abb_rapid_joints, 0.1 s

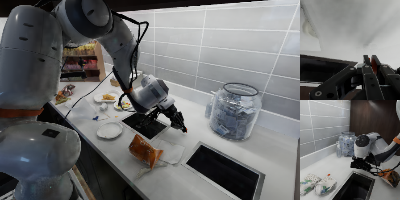R joints 36 32 -31 -122 -52 150 124, 601 -38 40, 25 -60 -76, 93 37 1, 9. Camera 43 -365 569, 60 64 -48, 72 -69 -2
MoveAbsJ [35.8,31.9,-31.1,-122.0,-52.1,149.6,123.8], vmax, fine, tool0;
g_MoveTo 9.4;

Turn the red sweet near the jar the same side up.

MoveAbsJ [44.9,37.3,-35.7,-121.7,-59.3,142.5,137.1], vmax, fine, tool0;
g_MoveTo 0.2;
